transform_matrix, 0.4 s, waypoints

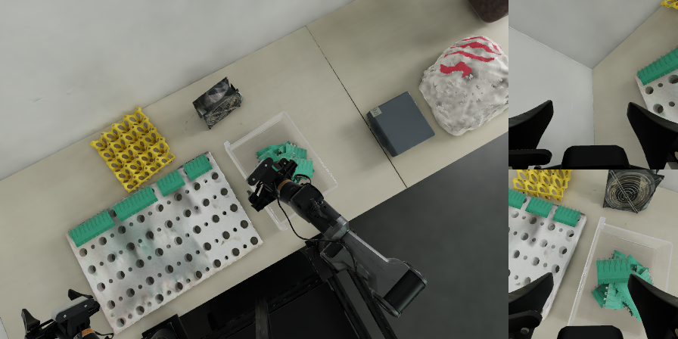R 279 -200 211, 47 19 -86, 35 -94 -2, 99. L 252 415 279, 80 47 -37, -4 -58 -81, 99. Camera 194 -121 1111, 13 -8 -99, -48 -88 0
right matrix: 0.807 0.351 0.475 0.279 0.293 -0.936 0.195 -0.200 0.513 -0.018 -0.858 0.211; gripper: 0.099
left matrix: 0.598 -0.037 0.801 0.252 -0.666 -0.579 0.470 0.415 0.446 -0.814 -0.371 0.279; gripper: 0.099

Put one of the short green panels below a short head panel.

right matrix: 0.904 0.365 0.223 0.326 0.386 -0.921 -0.056 -0.232 0.185 0.137 -0.973 0.166
left matrix: 0.756 -0.502 0.420 0.229 -0.655 -0.579 0.486 0.457 -0.001 -0.642 -0.767 0.202
